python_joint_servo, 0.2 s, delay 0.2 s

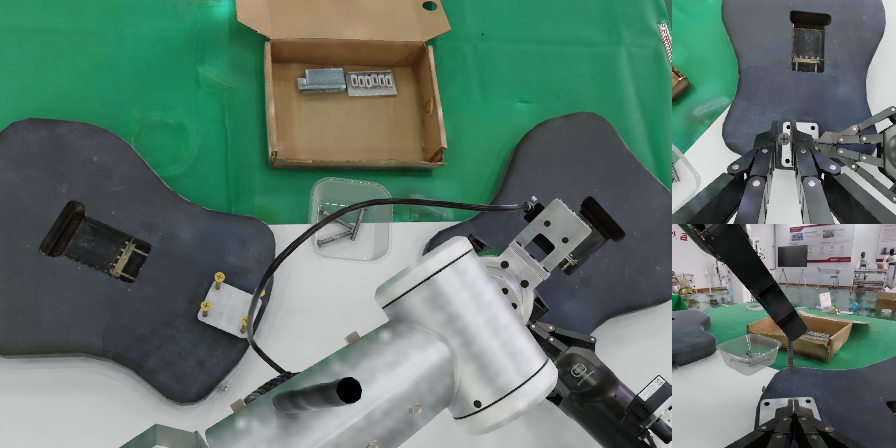R joints 4 14 -72 38 122 -67 -54, 325 -189 62, 80 50 -34, 54 -84 0, 0. L joints -39 -7 149 -94 -18 63 -101, 361 -161 143, 35 -48 -80, -77 -63 4, 11. Camera 136 198 885, 35 -19 -92, -8 -98 18
right.servo_j([0.074, 0.249, -1.248, 0.657, 2.135, -1.165, -0.946])
right.gripper.move(0.000)
left.servo_j([-0.689, -0.117, 2.593, -1.633, -0.316, 1.099, -1.764])
left.gripper.move(0.011)

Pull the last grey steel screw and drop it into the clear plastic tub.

left.servo_j([-0.760, -0.374, 2.444, -1.561, -0.660, 0.954, -1.588])
left.gripper.move(0.000)
